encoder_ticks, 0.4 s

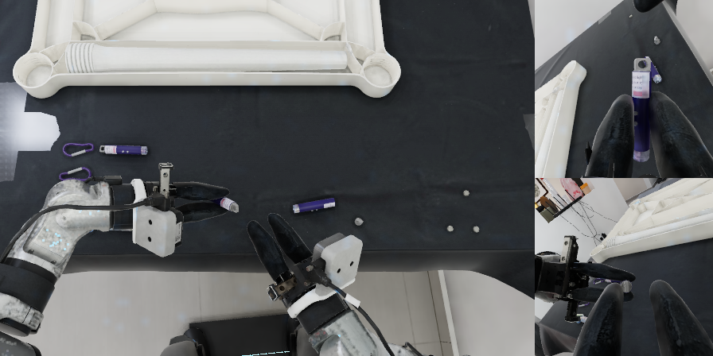R joints -17 -49 53 -42 52 -15 -39, 245 -31 144, 89 44 -13, 33 -81 -49, 19. L joints -54 47 -43 25 -21 -39 -54, 287 24 110, 4 -94 -35, -82 17 -55, 12. Camera 149 -8 719, 26 -5 -96, -11 -99 3
1855,1490,2648,1574,2638,1872,1605,19,1432,2587,1554,2338,1804,1607,1429,12

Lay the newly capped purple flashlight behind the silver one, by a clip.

1859,1337,2604,1507,2758,1881,1665,19,1462,2609,1575,2337,1798,1627,1481,0
